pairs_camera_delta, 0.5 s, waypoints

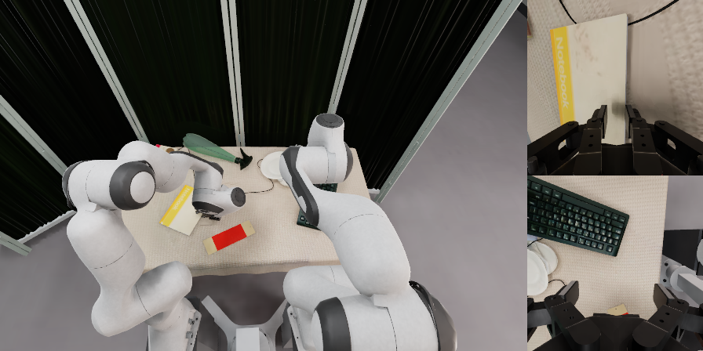R 163 45 1003, -1 57 82, 2 82 -57, 85. L -270 163 1253, -56 27 78, 74 60 32, 22. Camera 1152, 1 -57 -82

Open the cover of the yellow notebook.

L: position x=-6 y=-5 z=-2 rotation rx=+0.1 ry=+0.1 rz=+0.2 grip=+1
